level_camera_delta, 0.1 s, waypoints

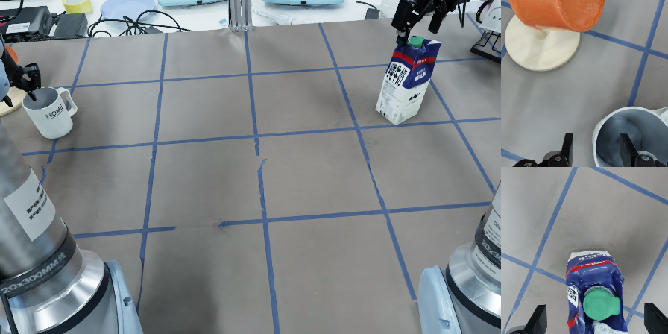R 340 485 749, 0 100 1, 87 0 50, 88. L -533 577 692, -16 93 34, 91 0 42, 46. Camera 688, -2 77 64, 100 3 0

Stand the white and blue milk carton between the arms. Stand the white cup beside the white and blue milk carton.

R501546499500502500496 L499535500499501500496
